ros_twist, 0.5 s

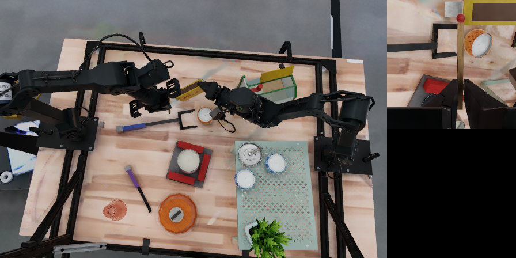R 182 16 124, 52 81 -29, 18 -43 -88, 58. L 83 129 155, -1 -50 -87, 33 -82 46, 5. Camera -200 25 1005, 25 2 -97, 9 -100 1

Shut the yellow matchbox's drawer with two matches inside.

right_twist: {linear: {x: 0.010, y: 0.002, z: -0.016}, angular: {x: -0.03, y: 0.28, z: -0.06}}
right_gripper: {position: 0.046}
left_twist: {linear: {x: -0.044, y: -0.015, z: 0.016}, angular: {x: -0.03, y: 0.23, z: -0.14}}
left_gripper: {position: 0.000}
